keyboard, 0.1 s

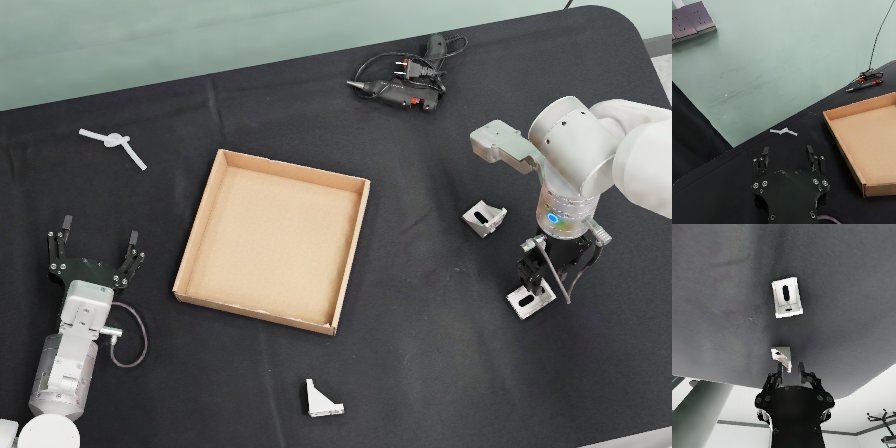R 252 919 311, 9 98 -16, 86 0 51, 29. L -281 898 354, 7 13 99, 93 34 -11, 70. Camera 976, 0 92 38, 100 0 0

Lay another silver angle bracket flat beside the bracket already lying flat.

R> f3
